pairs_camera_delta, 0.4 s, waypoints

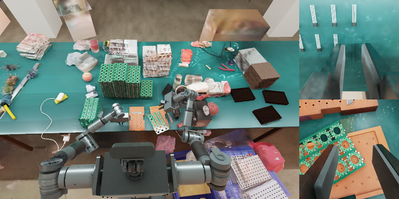R 89 64 1345, -61 38 69, 9 -84 53, 28. L -248 209 1385, -2 54 84, 100 -2 4, 14. Camera 1309, 2 -54 -84

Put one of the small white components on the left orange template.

R: position x=+0 y=+0 z=+0 rotation rx=+0.0 ry=+0.0 rz=+0.0 grip=-1 | L: position x=+9 y=+29 z=-34 rotation rx=-0.4 ry=+0.1 rz=+0.1 grip=-1
